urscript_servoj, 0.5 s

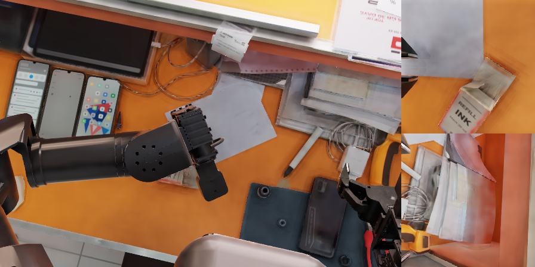R joints 27 -12 -11 -160 -30 80 -8, 355 -224 184, 79 13 -60, 15 -99 -1, 107. L joints -37 43 -77 -115 -62 18 -93, 364 150 42, 21 23 -95, -61 79 6, 22. Camera 151 53 1072, 20 5 -98, 24 -97 0
servoj([0.4779, -0.2126, -0.1904, -2.8006, -0.5183, 1.3889, -0.1470]) # right
rq_move(0) # right
servoj([-0.6412, 0.7508, -1.3377, -2.0088, -1.0752, 0.3143, -1.6308]) # left
rq_move(202) # left

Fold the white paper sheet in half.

servoj([-0.7300, 0.5301, -1.3811, -1.8700, -1.0778, 0.4023, -1.6181]) # left
